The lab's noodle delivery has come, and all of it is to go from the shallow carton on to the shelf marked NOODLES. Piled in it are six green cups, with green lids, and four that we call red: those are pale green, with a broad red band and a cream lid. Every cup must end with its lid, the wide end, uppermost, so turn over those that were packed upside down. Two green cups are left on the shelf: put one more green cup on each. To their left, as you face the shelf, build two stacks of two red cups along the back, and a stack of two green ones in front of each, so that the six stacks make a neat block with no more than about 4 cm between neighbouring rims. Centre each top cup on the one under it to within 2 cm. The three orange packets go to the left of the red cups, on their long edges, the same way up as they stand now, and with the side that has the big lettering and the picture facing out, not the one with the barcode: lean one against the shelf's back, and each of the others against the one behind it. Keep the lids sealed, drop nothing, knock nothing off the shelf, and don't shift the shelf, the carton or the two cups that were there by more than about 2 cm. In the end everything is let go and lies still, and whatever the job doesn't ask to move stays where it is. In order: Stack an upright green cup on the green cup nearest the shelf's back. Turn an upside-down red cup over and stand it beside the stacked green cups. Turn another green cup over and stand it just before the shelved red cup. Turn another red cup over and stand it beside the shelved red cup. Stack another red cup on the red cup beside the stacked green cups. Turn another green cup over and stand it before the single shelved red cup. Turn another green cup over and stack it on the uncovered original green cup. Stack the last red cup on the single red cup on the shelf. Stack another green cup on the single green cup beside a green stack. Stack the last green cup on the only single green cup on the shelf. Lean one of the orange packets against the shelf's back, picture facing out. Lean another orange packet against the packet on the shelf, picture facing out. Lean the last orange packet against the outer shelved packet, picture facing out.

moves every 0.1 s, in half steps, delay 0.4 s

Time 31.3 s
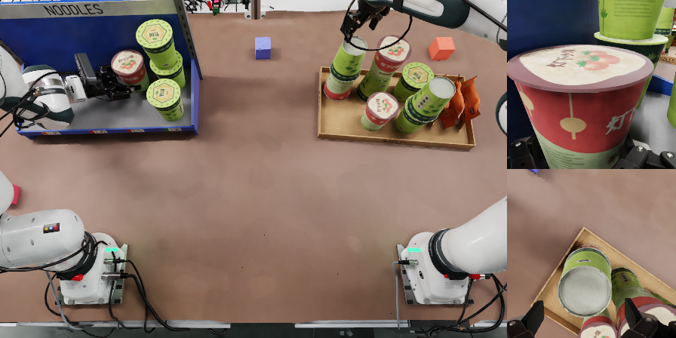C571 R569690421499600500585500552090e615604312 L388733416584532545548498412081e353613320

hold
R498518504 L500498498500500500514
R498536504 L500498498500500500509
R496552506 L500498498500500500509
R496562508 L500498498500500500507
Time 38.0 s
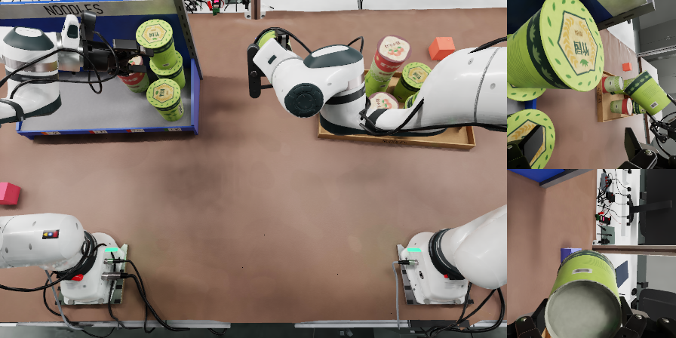C571 R507678396488559580495419559078e608596289 L419684392584548526552415490090e368590272

R399558464526464487490 L595492462466484481500
R413558474520470488490 L583494468472486483500
R432560485516478490490 L570500479478488486500
R446558489512482492490 L562508489482490488500
R464544495506488496490 L554514499488492490500
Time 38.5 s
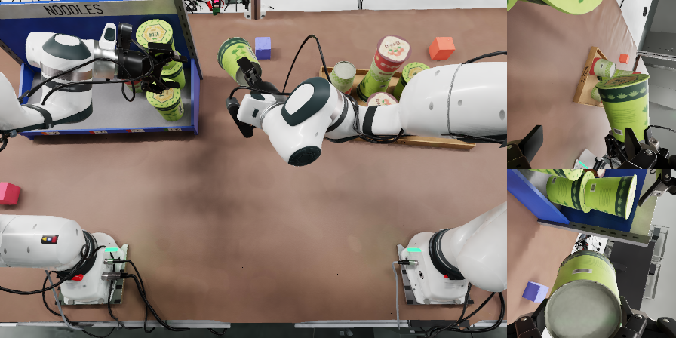C571 R483680383459533585465408518078e602598291 L446684382588545516540413528090e371590271

R474530497502492498490 L550516505492494490500
R482516500 L538510511496494492500
R484508500 L528504515498494492500
R486508498 L520498514500494492500
R488510498 L516494512500494492500
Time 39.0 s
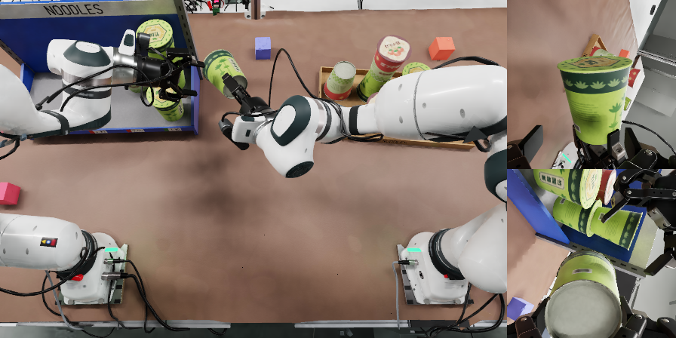C571 R474688380450526583458409503078e596603295 L457685377589544515535415540090e373590272

R490512498 L514494510500496492500
R492512500 L514494510500496494500
R496510502 L512496508502498494500
R498504504 L508498506
L504500504
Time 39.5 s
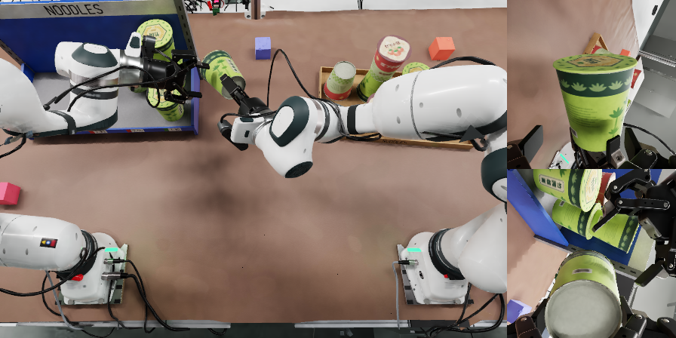C571 R473688380449526582458409502078e595603296 L460686378589543515534416542090e373590274

L498502504
L496500502
hold
R502500496
R502500496
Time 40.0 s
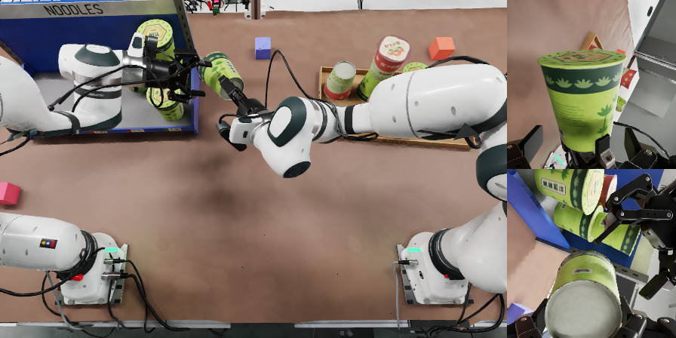C571 R472690380449526582458409503078e594604297 L462686378590541516531415543090e374590275

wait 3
R504498500
R504498500 L516504500498502500500
R504498500 L534510505496504498500
R504498500 L548518507494506496500
L554524511492508496500
L548524513492506496500
L542522513492506498500
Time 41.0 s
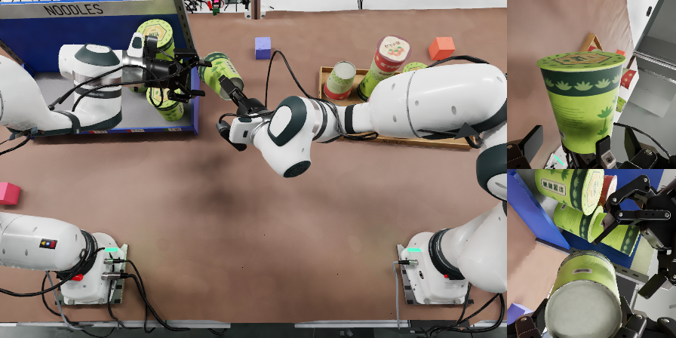C571 R472690380449527582458409503078e594604297 L462686379590540516531415542090e374591276

L536518511494504498500
L532514507494504498500
L528512503496504498500
L524512500
R502498496 L524512500496504498500
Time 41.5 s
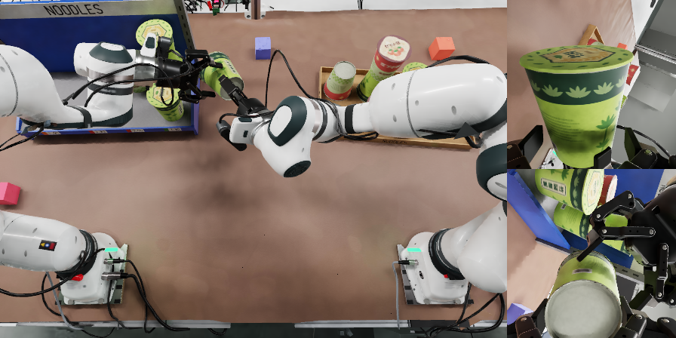C571 R472690380449527582458409503078e594604297 L469689380591539511531415543090e375592283

R502498496 L522514500
R502498496 L520514500
R502498498 L516510500
R502496498 L512506500
L508504502
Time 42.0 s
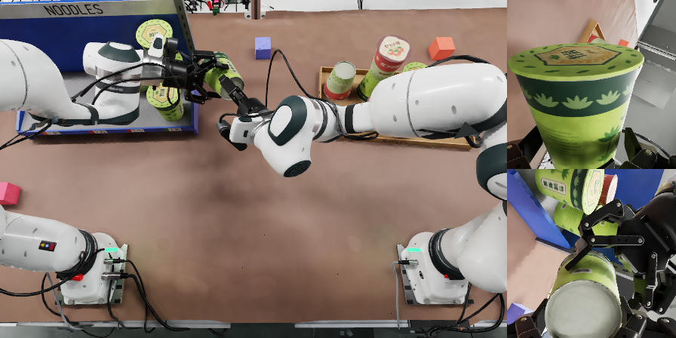C571 R472690380449527582458409503078e594604297 L473691380592538509531416544090e376593287

L508502502
L506502502
L502502502
L498502504
L496502504
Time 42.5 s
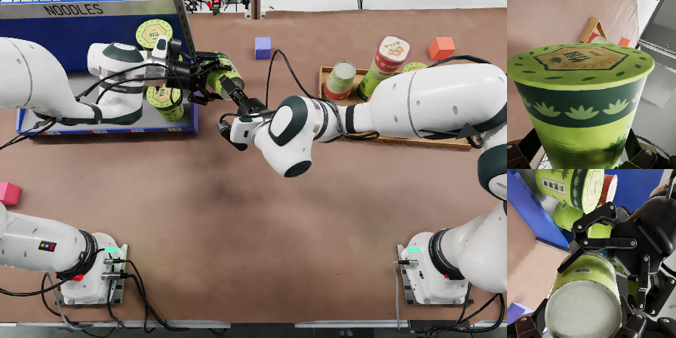C571 R472690380449527582458409503078e594604297 L475692380592538508531416545090e377594289

L496502504
hold
hold
hold
hold
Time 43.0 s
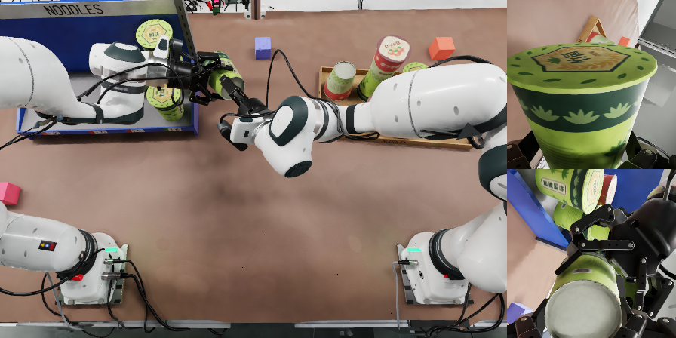C571 R472689380449527582458409503078e595604297 L476692380592537507530416545090e377594289

L500500498498500500460
L500500498498500500460
L500500498498500500460
R496498500 L500500496498502500460
R496498500 L500500496498502500460
R496498500 L500500496498502500460
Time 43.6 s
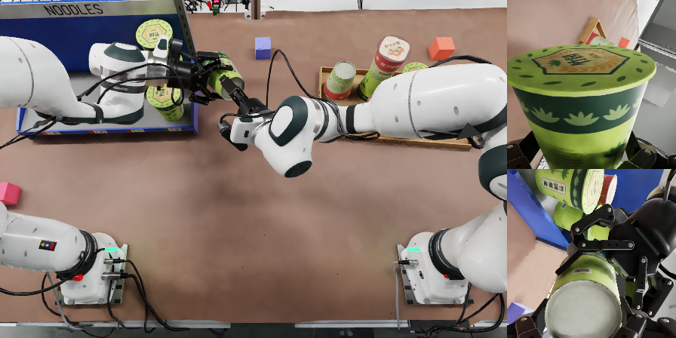C571 R473690380449527582458409503078e595604297 L475692380592538508530416545085e377594290

R496498500500500502514
R496498500500500502512
R496498500500500502512
R496498500500500502509
R512496482 L490502512
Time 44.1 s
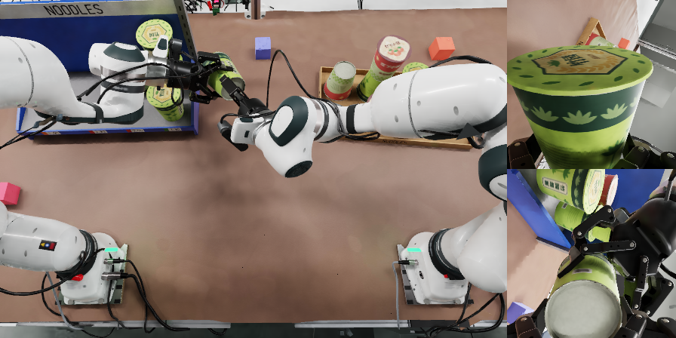C571 R473690380449527582458409503078e595604297 L475692380592538508530416545081e377594290

R525492467 L479504526
R545488455498504500500 L462510521504502502490
R563486447498508500500 L446514515508502504490
R587496468494520502500 L436510485516506504490
R602508490490530502500 L431504457526510507490
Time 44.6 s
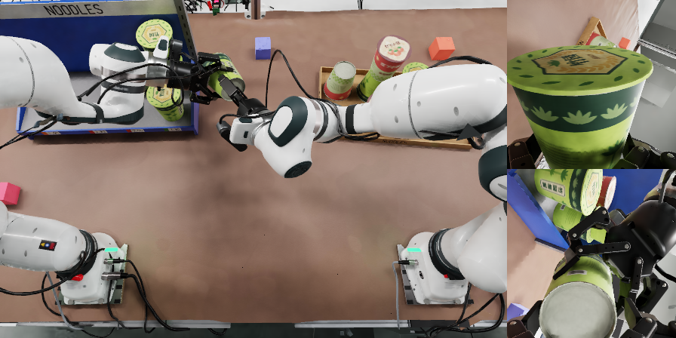C571 R472689379448526581458409503090e595603296 L475693380592537507530416545081e376594290

R620522522482546502500 L409502436538514509490
R629534545478556500500 L388494426548514513490
R637542561470568497500 L349486427562518515490
R641546569466574497500 L323480432574520518490
R639546569460576499500 L305478440586522520490
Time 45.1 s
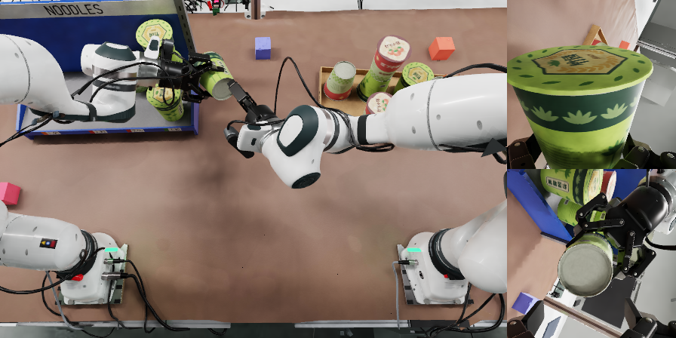C571 R481687374454527584459409507090e599599290 L467696382592538508532414540081e375594290

R629544567458574501500 L299480446594524520490
R619544566454574503500 L303484452598526522490
R613548566450572507500 L309486458600528522490
R607556566446570511500 L315494466600528522490
R603564568442568515500 L319500472600528522490
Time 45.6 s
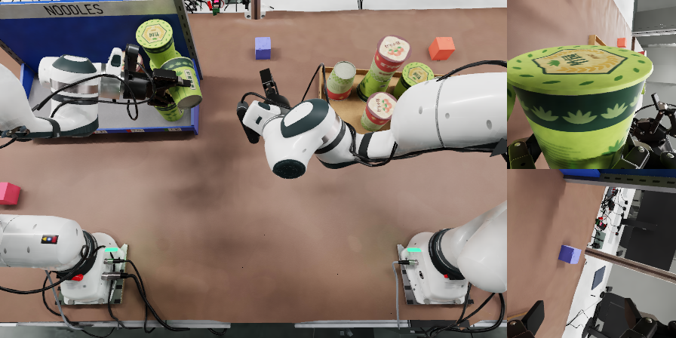C571 R505693384493543590471413540090e601598290 L440697375590542514542409498081e370590276

R601568570440566519500 L340514483590526520490
R599570570437564525500 L360524491582524518490
R601570572437560533500 L398542504568520513490
R601570572437558539500 L426558514556518511490
R604568574441552543500 L459578529550518511490
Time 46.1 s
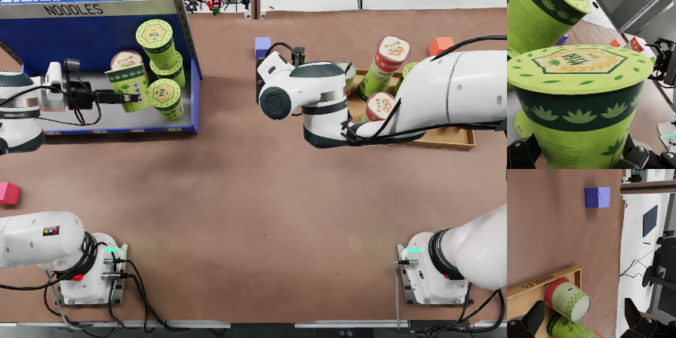C571 R527696394524566571499427568090e603599294 L407697372587542524548432445081e366589266

R606566576445548549500 L483590546548518511490
R597562572453540549500 L501596558548516509490
R585558568461534547500 L511598566546514507490
R563562557471526541500 L517592562540512505490
R543566545477520536500 L521582556534508505490
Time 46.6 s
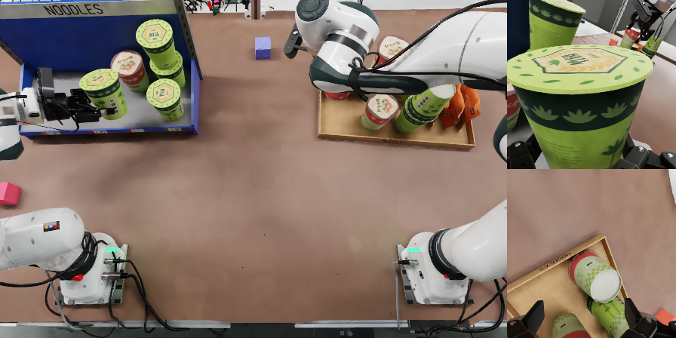C571 R552704408527592527545463581090e608602305 L386706372587538532545470416081e360591276

R515570530483512528500 L519566546528506503490
R500574520488508522500 L515552538522504502490
R486558512492504516500 L513538530516500500490
R482542508492502512500 L509530526512498500490
R484526506494500510500 L510522520508498500490
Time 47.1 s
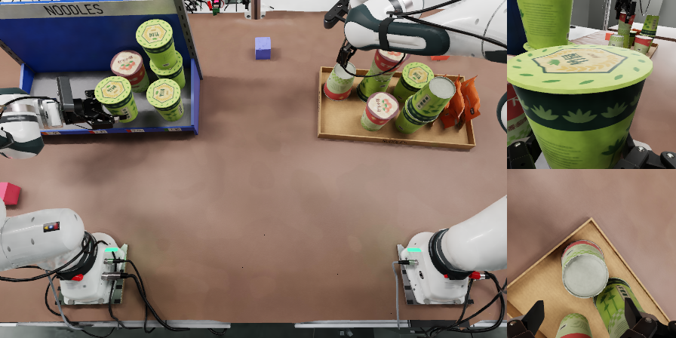C571 R571712418508600505567491574090e616606314 L387723380588535533538493408081e355598298

R486518506494500510500 L510518518508498500490
R486514506494500510500 L508510516506498500490
R486516504494500510500 L506504514506496500490
R490516506496500506500 L504502510506496502490
R494514506 L504502508506496502490
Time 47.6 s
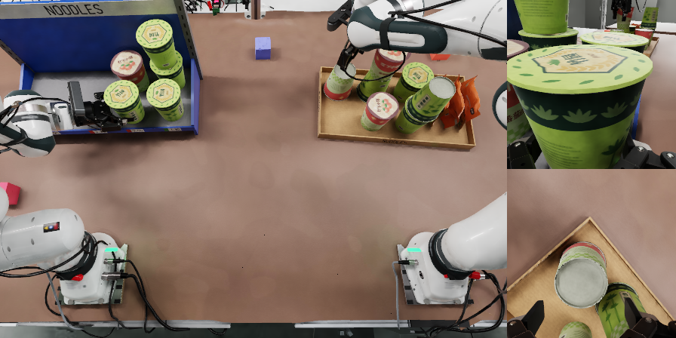C571 R572718420504600503569496573090e617608318 L389732383588533533536498407081e353603308

R496510504 L504502508506496502490
R496504502 L504502508506496502490
L504502504
R498496498
R500496498
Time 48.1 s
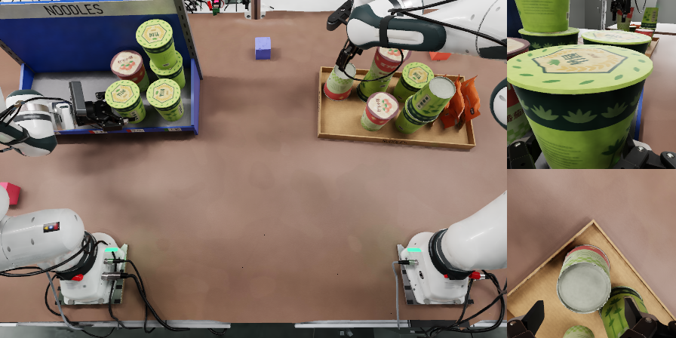C571 R570720420501600501569499573090e617609319 L389732384588533533536499407081e353604309

R502496496 L498500498
R502498496 L496500496
R504498496 L496500496
R504498496 L496500496
R504498496 L498500496
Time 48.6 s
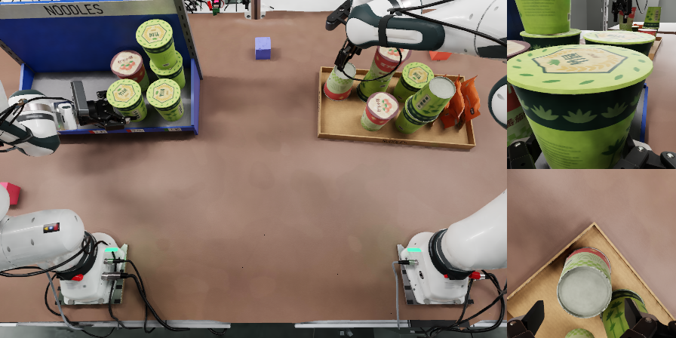C571 R569720421500600500569500573090e617610320 L390733386588532535537501407081e354604310

R504498496 L498500496
R504498496 L498500496
R504498496 L498500496
R502498496 L498500496
R502498496
R502498496
R502498496
R502498496
R502498496
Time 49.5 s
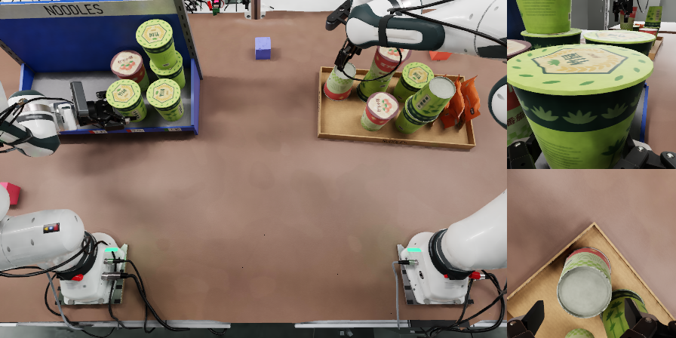C571 R569720421500600500569500573090e617610320 L390733385588532536537501407081e354604309

R502498496
R502498498
hold
hold
hold
hold
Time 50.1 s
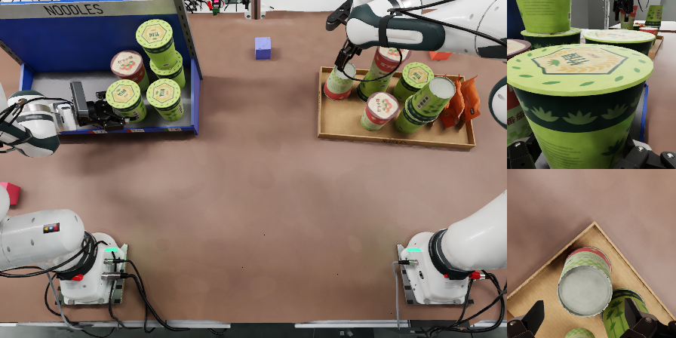C571 R570720420500600500569500573090e617610320 L390733385587533536537501407081e354604309

hold
R500518502 L502500500500502500514
R498534502 L502500500500502500509
R498550502 L502500500500502500509
R496562506 L500498500500502500506
R496566510 L492498492498498498500
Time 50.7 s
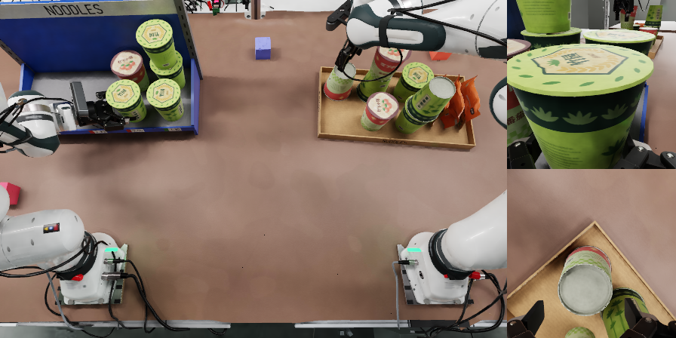C571 R570720420500600500569500573090e617609320 L390733385587533536537501407081e354604309

R496568516 L482498486498496498500
R496562518 L466496479496490498500
R496556520 L453494475496486498500
R498542520 L444482477498484500500
R498530520 L444470481502484500500
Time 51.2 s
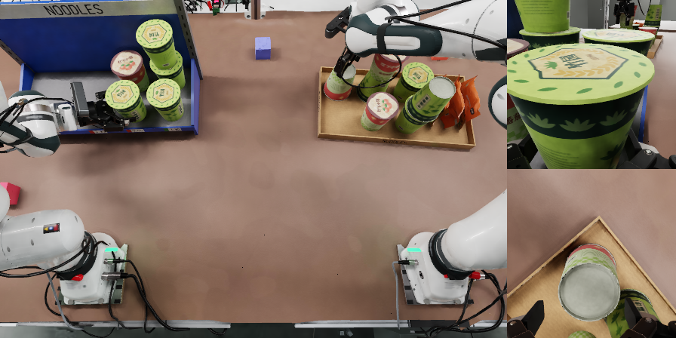C571 R570726418499600500568501573090e617610320 L390733385587533536537501407090e354604309

R498522520 L450464487504486500500
R498516520 L460466489504488500500
R498516518 L468470491504490498500
R496516516 L474474491502492498500
R494514514 L476478494502494498500
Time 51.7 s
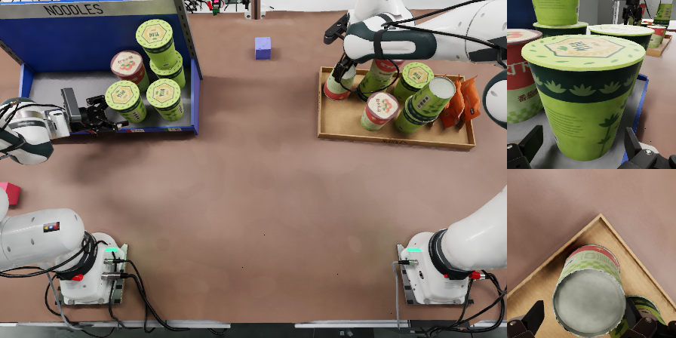C571 R570732418498600499569502573090e617612323 L383734382585534540543499410090e352603307

R496508512 L476478496502494498500
R498502510 L476478496502494500500
R500498506 L476476494502494498500
R502496502 L480478494502494498500
R502496496 L484482496
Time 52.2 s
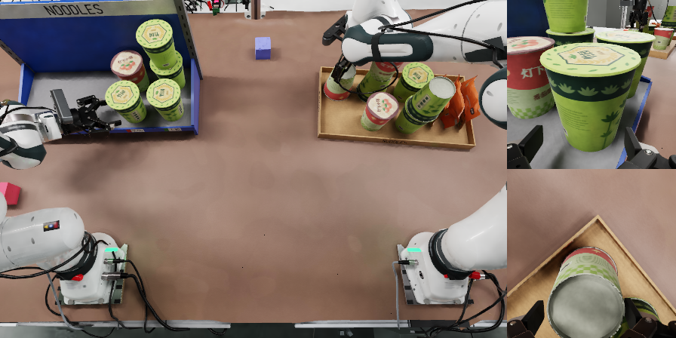C571 R569735419500600500569500573090e616613324 L378730380582534546548500412090e352600302

R502496494 L488484496
R502498494 L492486498
R502498494 L492488500
R502498494 L492488500
R502498494 L492488500
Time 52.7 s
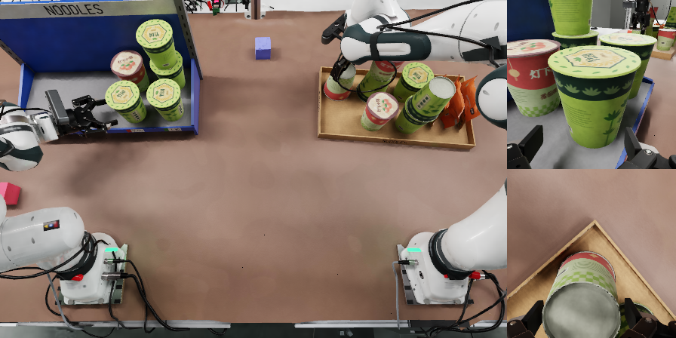C571 R569735421500600501569499573090e616614325 L375729379581534548550501414090e352599300

R502498494 L496490498
R500496496 L500492498
R500496496 L504496498
R500496496 L504498498
R500496498
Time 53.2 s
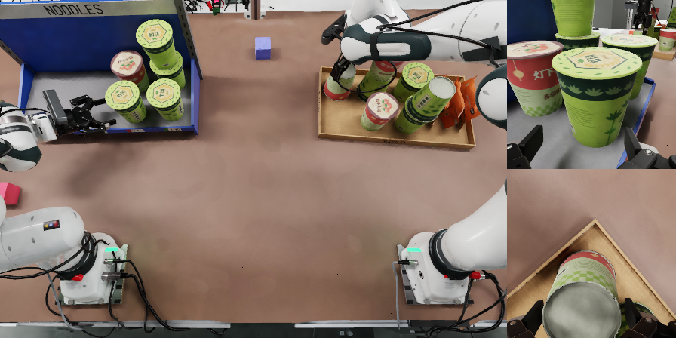C571 R569735421500600501569500573090e616614325 L374728380580534549552502414090e352599299

R500496498
R500496498
R500496498
R500496498
R500496498
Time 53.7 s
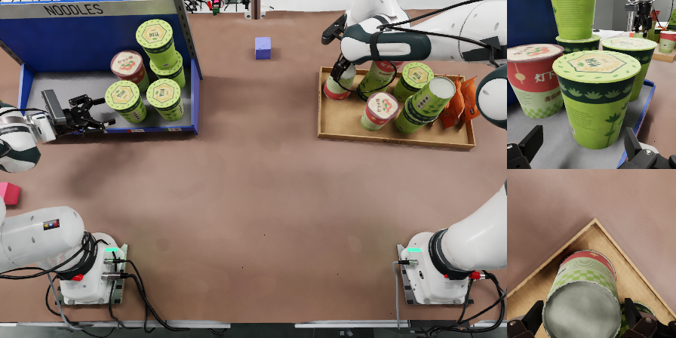C571 R569735421500600500569500573090e616614325 L374727379581533549552502414090e352598298

R500496498
hold
hold
hold
hold
hold
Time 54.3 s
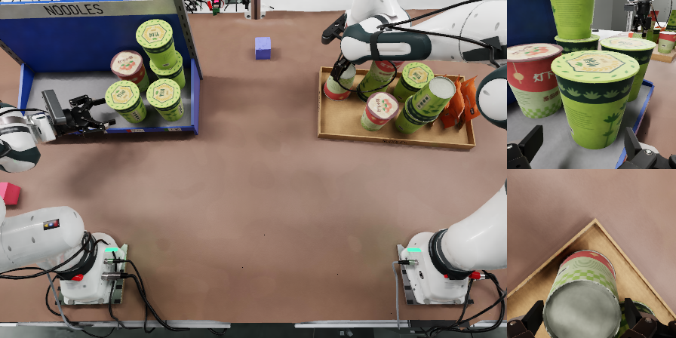C571 R569734421500600500569500573090e616614325 L374727379581533549551501414090e352598298

R500502498500500502460 L500484502
R500502498500500502460 L502468502
R500502498500500502460 L504442502
R502504498500500502460 L508422500
R500488500500500502460 L518400496
R500472500500500502460 L528388489
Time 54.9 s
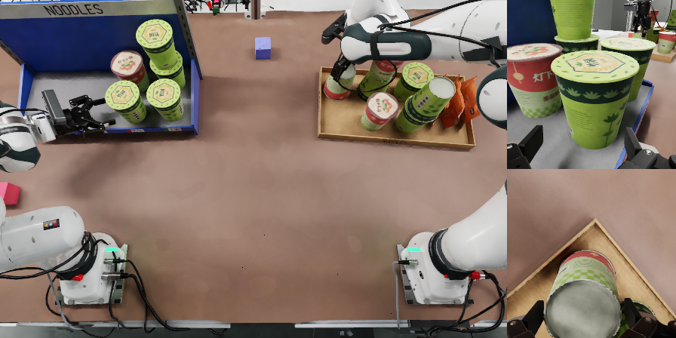C571 R569734421500600500569500573090e616614325 L374727379581533549551501414090e352598298

R498448498500500502460 L542388481
R494426494 L553394475
R474418481504494498490 L569406471496498504500
R457418473510486494490 L581418470490498502500
R425430450520474488490 L595430468472498493500
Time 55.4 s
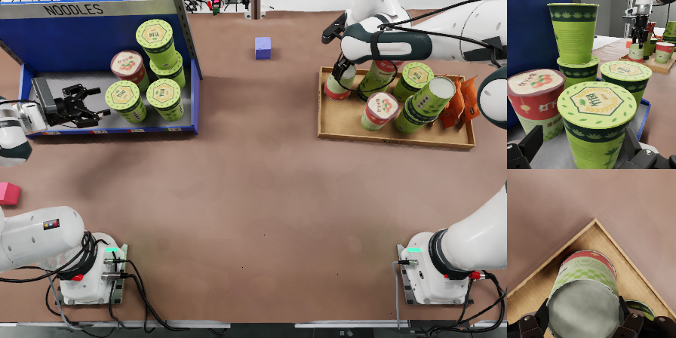C571 R569733420500600501569499573074e616613324 L376712381582531548550500414090e356593286

R405444434528464481490 L603440468456496487500
R380448415543452473490 L611452468440494479500
R364448405551444469490 L617464468430494477500
R362444403557438467490 L619478468423494472500
R366442405559434465490 L619488470417496470500
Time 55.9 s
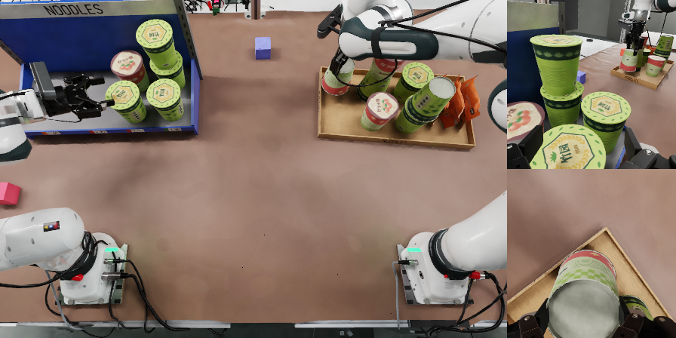C571 R564722418502600505564495577074e615609318 L387696378583533546550494414090e363589267

R374440413559434465490 L617496472415496468500
R378440419559432467490 L616498478413496466500
R378442425559432467490 L618498484413496464500
R377442427559434465490 L622500491413496462500
R374440425559434465490 L626500497413494462500
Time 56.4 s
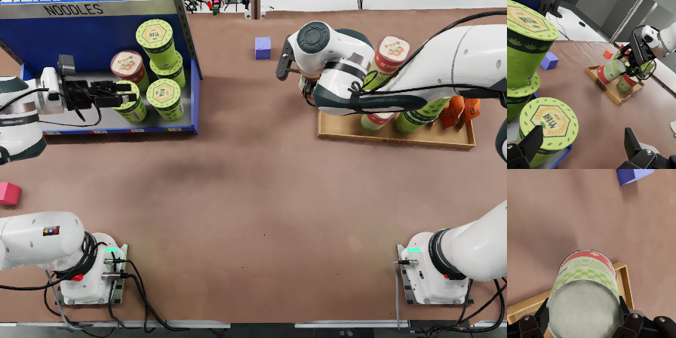C571 R536713399516589542522455587074e606601303 L411689370588536530546444432090e368590257

R368438421559434465490 L630500503415494460500
R362436419559436467490 L628500505421492462500
R358440417557438467490 L624500507429492465500
R364448425551446471490 L612500508441492471500
R371460433543452475490 L602500510449492475500
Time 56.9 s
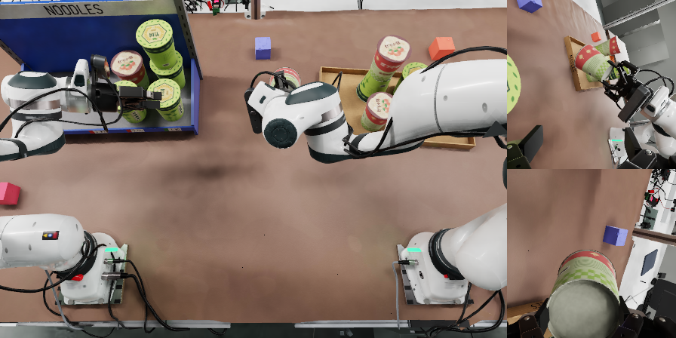C571 R512704383505563577471427562074e601600293 L432688362594531512533408476090e369589263

R389472450532464479490 L588498514460494479500
R401478462526470483490 L580498518468494481500
R413480474520478486490 L570498519480494486500
R418482480516482488490 L564500521488494490500
R438490491512490492490 L548500523494492492500
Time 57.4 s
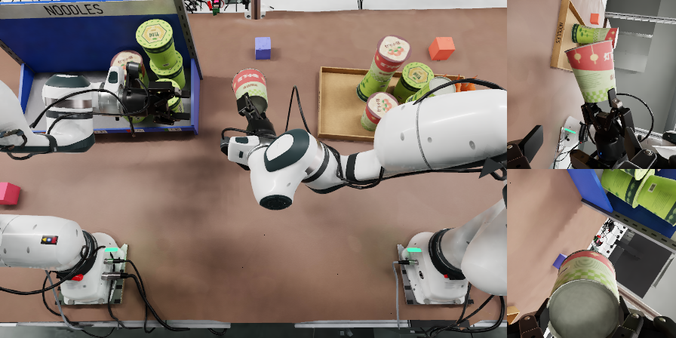C571 R491693368483537591442421521074e596600288 L450689359598519504518403515090e370590273

R454496499508496494490 L534500523498492494500
R464500505 L521502524498492496500
R470502509 L517504524498492496500
R470500509 L515504524498492496500
R472500507 L515504524498492496500
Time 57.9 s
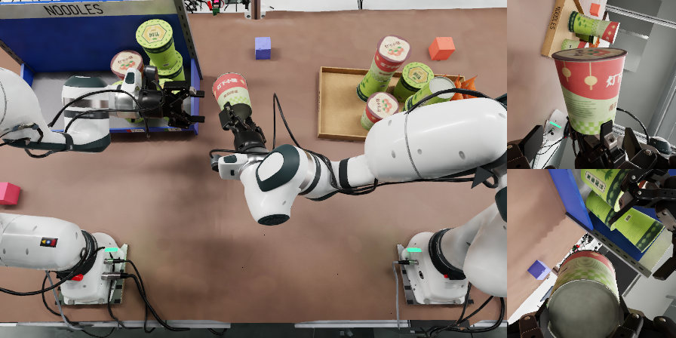C571 R479689360472527592434425502074e593602287 L461689358599513501512405528090e372591279

R474502507 L514504520500494498500
R480504504 L510504514
R490504504 L506502510
L500500506
L496500502
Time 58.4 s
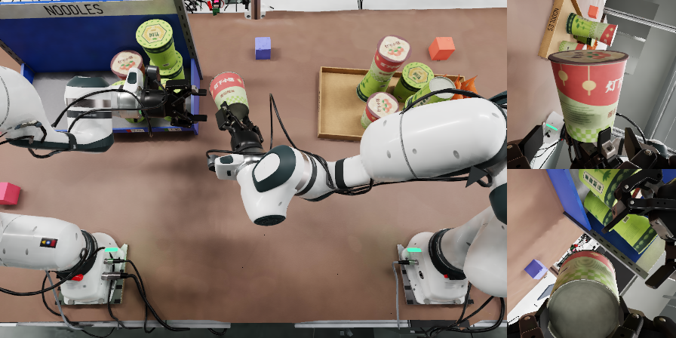C571 R477689360472526592433426501074e591603288 L462689359599512503511405529090e372591280

R504494500 L494500500
R506494500 L496498498
R506494498 L498498496
R506494498 L500498494
R506494498 L500498494
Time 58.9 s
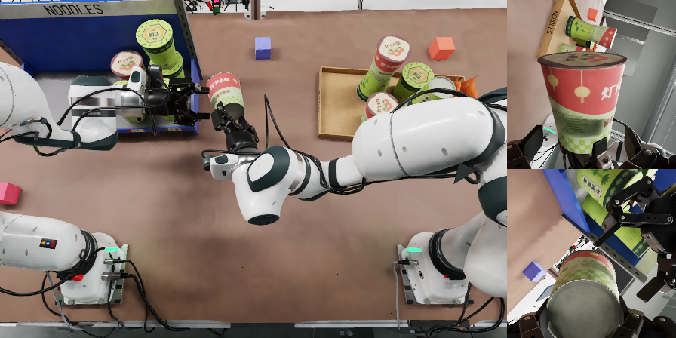C571 R474690361472526592433426500074e589604289 L464689361599512504510405529090e372592282

R506494498 L498498496
R506494498 L498498496
R506494498 L498498496
R506494498 L514502498498504498500
R506496498 L532504499498506498500
R506498498 L548506501498510496500
R506500498 L556508505496510496500
R504502498 L552510511496510496500
